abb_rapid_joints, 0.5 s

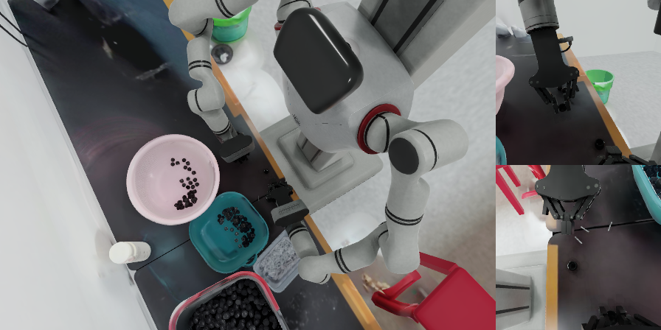R joints 47 98 -139 -88 -110 -68 156, 219 -35 41, -15 33 -93, 99 -3 -17, 15. L joints -12 -98 117 55 71 79 -57, 171 87 50, -17 -85 -50, -98 20 0, 0. Camera 346 219 1046, -13 -22 -97, -86 50 0
T_ROB_R: MoveAbsJ [46.8,97.9,-139.0,-88.4,-109.8,-68.0,155.9], vmax, fine, tool0;
T_ROB_R: g_MoveTo 15.2;
T_ROB_L: MoveAbsJ [-12.3,-98.2,116.5,55.2,71.1,78.5,-57.1], vmax, fine, tool0;
T_ROB_L: g_MoveTo 0.3;

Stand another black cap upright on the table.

T_ROB_R: MoveAbsJ [38.0,97.8,-134.7,-82.6,-100.8,-61.4,134.8], vmax, fine, tool0;
T_ROB_R: g_MoveTo 9.2;
T_ROB_L: MoveAbsJ [-11.9,-98.7,116.4,55.1,70.8,78.5,-56.9], vmax, fine, tool0;
T_ROB_L: g_MoveTo 0.0;
